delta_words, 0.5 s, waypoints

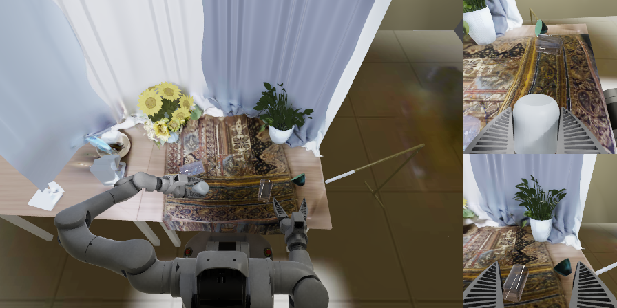R 247 1133 486, 4 36 93, 100 -1 -3, 119. L -151 1279 612, 73 65 21, 18 12 -98, 73. Camera 1365, 0 84 54, 100 0 0

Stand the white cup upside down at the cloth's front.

L right 145 down 11 away 2 tipaway 3 ccw 11 tipright 28 close 40
